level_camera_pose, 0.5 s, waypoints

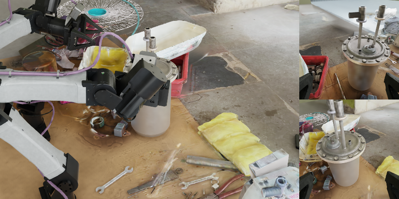R -10 549 860, 22 27 94, 97 5 -24, 90. L -177 543 1125, 97 20 -13, -13 0 -99, 90. Camera 859, 0 58 82, 100 0 0
R497637465522527594597505476090 L456636531597520487487500401090

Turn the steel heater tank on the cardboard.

R495635468514518597599501486090 L455635530597518485485500401090
